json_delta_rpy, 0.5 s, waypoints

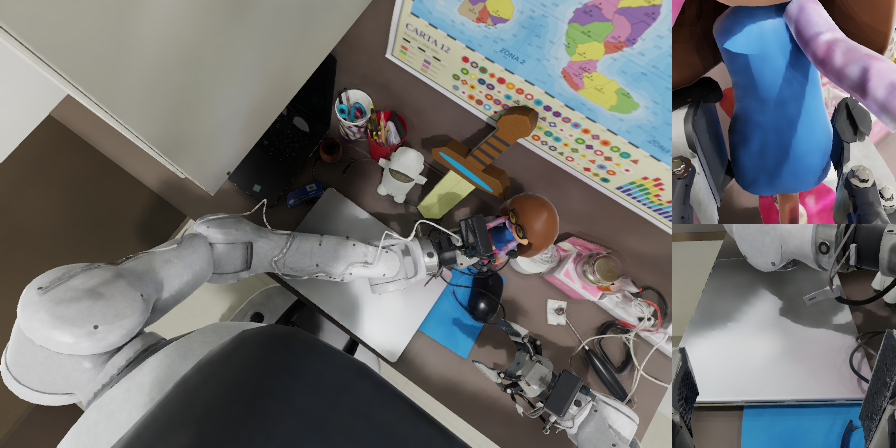R 304 -246 170, 3 100 3, 100 -3 0, 87. L 490 -174 183, 74 -66 11, -66 -75 -5, 52. Camera 202 30 856, 16 12 -98, 59 -81 0

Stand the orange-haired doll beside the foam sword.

{"right": {"position": {"x": 0.0, "y": 0.3, "z": 0.1}, "rotation": {"roll": 0.1, "pitch": 0.0, "yaw": 0.0}}, "left": {"position": {"x": 3.8, "y": -7.6, "z": -28.6}, "rotation": {"roll": 5.7, "pitch": 1.0, "yaw": 18.8}, "grip": 0.10}}
